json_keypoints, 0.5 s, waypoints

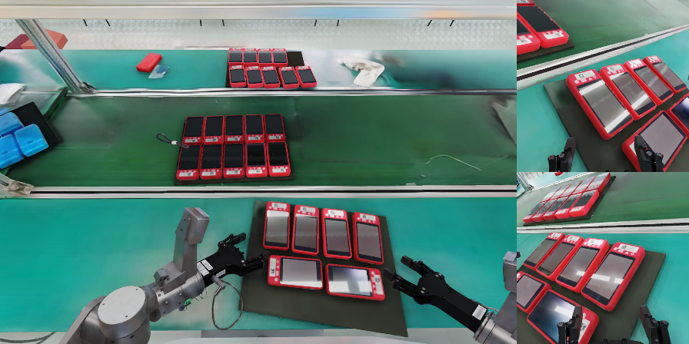R 196 -287 45, 71 54 -45, 40 -83 -38, 70. L 243 32 46, 52 -73 -44, -64 -67 37, 70. Camera 103 21 565, 55 -1 -83, -1 -100 0
{"right": {"points": [110.7, -352.8, 98.2, 177.7, -249.8, 61.7, 214.1, -325.0, 27.8]}, "left": {"points": [180.5, 119.7, 98.1, 214.4, 1.2, 62.7, 271.8, 62.1, 28.9]}}

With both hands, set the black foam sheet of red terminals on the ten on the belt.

{"right": {"points": [109.5, -349.8, 88.2, 176.1, -246.6, 51.5, 212.7, -321.7, 17.5]}, "left": {"points": [179.5, 117.2, 87.5, 213.6, -1.2, 52.0, 270.6, 59.8, 17.9]}}
